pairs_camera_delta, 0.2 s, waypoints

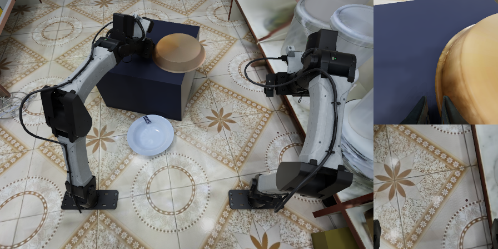R 307 -113 685, -2 4 100, 100 -1 2, 98. L -146 -321 854, 39 -36 85, 89 38 -25, 15. Camera 829, 1 -53 -85

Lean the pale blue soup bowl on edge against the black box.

R: position x=+0 y=+0 z=+0 | L: position x=-53 y=+35 z=-75 rotation rx=-6.6 ry=+5.7 rz=-2.4 grip=+22
